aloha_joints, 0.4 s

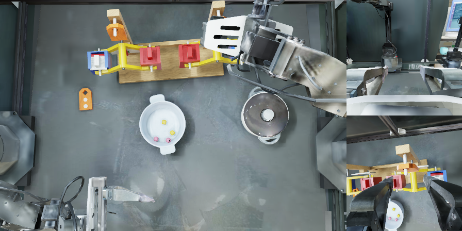R joints -22 -4 5 -27 65 79, 235 -101 272, 54 23 -81, 3 -97 -25, 47. L joints -32 -6 50 -44 -53 31, -125 44 248, 1 -100 -1, -100 -1 0, 54. Camera -2 -9 857, 12 1 -99, 1 -100 -1
[-0.565, -0.106, 0.869, -0.769, -0.926, 0.535, 0.90, -0.381, -0.076, 0.089, -0.477, 1.128, 1.373, 0.79]

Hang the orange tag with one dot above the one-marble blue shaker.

[-0.565, -0.106, 0.869, -0.769, -0.926, 0.535, 0.91, -0.265, -0.150, 0.089, -0.496, 1.251, 1.398, 0.81]
